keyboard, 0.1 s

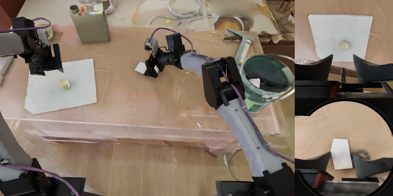R -2 740 599, -81 51 29, 35 1 94, 83. L -404 628 492, -10 88 47, 98 0 21, 72. Camera 759, -1 87 49, 100 1 0

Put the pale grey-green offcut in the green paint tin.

R> x1
